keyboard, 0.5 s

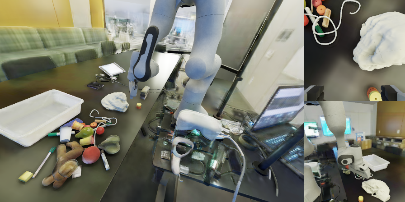R -83 424 724, -13 99 -4, -20 1 98, 70. Camera 587, 8 54 84, 99 -14 0

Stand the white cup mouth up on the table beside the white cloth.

> a40 r3 s38 q21 j1 x1
